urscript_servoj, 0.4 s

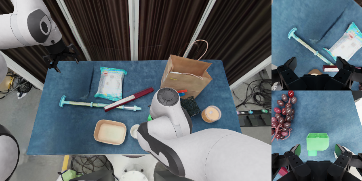R joints 17 -6 4 -160 1 154 89, 355 -115 103, 0 0 -100, -92 40 0, 77. L joints 15 15 -9 -103 -1 106 -75, 573 315 258, -19 -7 -98, 60 -80 -5, 85. Camera 175 -19 872, 41 1 -91, 2 -100 -1
servoj([0.3028, -0.1044, 0.0611, -2.7956, 0.0125, 2.6946, 1.5538]) # right
rq_move(24) # right
servoj([0.2701, 0.2634, -0.1502, -1.7926, -0.0145, 1.8569, -1.3041]) # left
rq_move(0) # left

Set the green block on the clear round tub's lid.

servoj([0.2949, 0.0100, 0.0669, -2.7900, -0.0056, 2.8004, 1.5740]) # right
